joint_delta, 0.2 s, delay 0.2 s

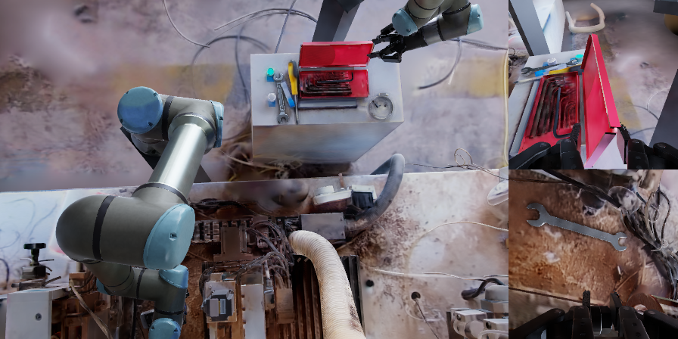R joints -318 -47 117 -151 -95 -115, 398 -658 217, -18 7 -98, -91 37 19, 24. L joints 86 -56 145 -145 -131 -34, 200 321 292, -49 -61 -62, -72 69 -11, 42. Camera 428 -374 1658, -13 11 -99, 65 76 0

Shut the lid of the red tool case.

R488294691514487310476 L448528449480470035501
